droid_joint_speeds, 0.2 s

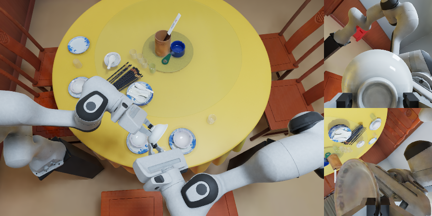R joints 44 20 -4 -88 -85 98 7, -63 38 520, 89 45 -11, -32 76 56, 5. L joints -25 -10 -10 -123 -88 140 87, 6 54 507, -53 -78 -34, -58 5 81, 59. Camera -225 -5 1264, 39 2 -92, 1 -100 -1

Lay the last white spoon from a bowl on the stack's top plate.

[0.00, 0.00, 0.00, 0.00, 0.00, 0.00, 0.00, 1.00, 0.02, 0.00, -0.01, 0.00, 0.00, 0.00, 0.00, 0.23]
